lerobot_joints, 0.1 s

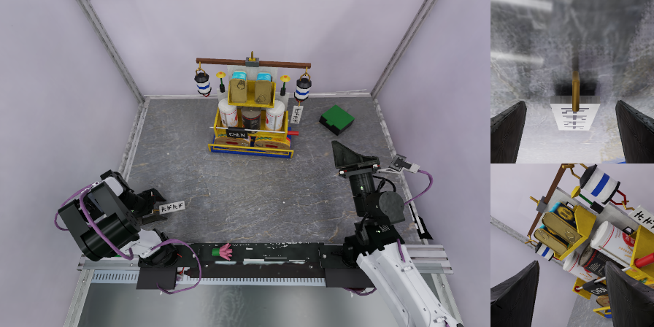R joints 15 21 11 27 7 58, 255 -227 298, 95 12 30, 32 -46 -83, 50. L joints 39 83 35 -46 9 -64, 163 362 16, 3 -18 -98, 97 24 -1, 69. Camera -108 16 857, 49 3 -87, 1 -100 -3
{"right_j1.pos": 15.1, "right_j2.pos": 20.7, "right_j3.pos": 11.2, "right_j4.pos": 27.2, "right_j5.pos": 7.3, "right_j6.pos": 58.4, "right_grip.pos": 60, "left_j1.pos": 38.7, "left_j2.pos": 83.5, "left_j3.pos": 35.2, "left_j4.pos": -46.2, "left_j5.pos": 9.2, "left_j6.pos": -64.2, "left_grip.pos": 83}

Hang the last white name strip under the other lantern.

{"right_j1.pos": 15.1, "right_j2.pos": 20.7, "right_j3.pos": 11.2, "right_j4.pos": 27.2, "right_j5.pos": 7.3, "right_j6.pos": 58.4, "right_grip.pos": 61, "left_j1.pos": 38.5, "left_j2.pos": 83.6, "left_j3.pos": 34.8, "left_j4.pos": -44.7, "left_j5.pos": 9.6, "left_j6.pos": -64.7, "left_grip.pos": 83}
